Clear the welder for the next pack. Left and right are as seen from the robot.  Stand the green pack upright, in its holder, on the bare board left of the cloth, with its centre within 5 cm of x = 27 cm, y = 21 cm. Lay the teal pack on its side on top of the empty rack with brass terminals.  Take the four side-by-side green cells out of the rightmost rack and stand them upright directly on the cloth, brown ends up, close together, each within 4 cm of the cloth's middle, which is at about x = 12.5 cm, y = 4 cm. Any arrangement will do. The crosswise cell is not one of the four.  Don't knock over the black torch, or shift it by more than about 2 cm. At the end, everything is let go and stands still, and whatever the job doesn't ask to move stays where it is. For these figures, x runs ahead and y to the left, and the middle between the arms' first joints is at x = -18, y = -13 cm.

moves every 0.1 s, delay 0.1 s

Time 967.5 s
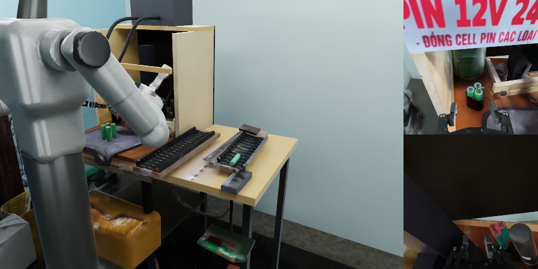C521 R449596615512526596586545477027e459581474 L384604607556534576580500441056e297579496

R505487510504497497500
R508488510503497497500
R507488511502497497500
R509489511501498496500
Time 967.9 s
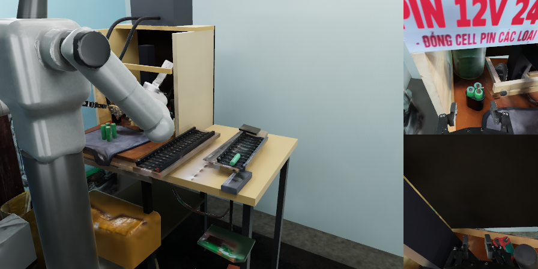C521 R451592619509521597589542483027e461578477 L384604607556534576580500441056e297579496

R509488512502498496500
R509488513502499496500
R510490513501499495500
R511491514501501496500
